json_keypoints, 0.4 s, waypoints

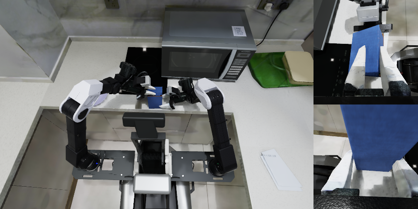R 357 -27 37, -3 94 -35, 100 4 1, 61. L 338 19 167, 14 -82 -56, -98 -5 -18, 22. Camera -147 -36 888, 49 3 -87, 4 -100 -2
{"right": {"points": [361.2, -139.7, 79.2, 317.0, -28.9, 36.9, 397.9, -26.0, 37.3]}, "left": {"points": [321.0, 116.7, 234.6, 317.5, 17.8, 163.5, 359.0, 19.8, 171.3]}}

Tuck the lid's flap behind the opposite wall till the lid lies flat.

{"right": {"points": [360.9, -140.3, 79.0, 322.6, -29.1, 36.7, 392.3, -26.7, 37.4]}, "left": {"points": [320.0, 116.0, 228.6, 315.8, 17.5, 157.1, 357.0, 19.2, 164.7]}}
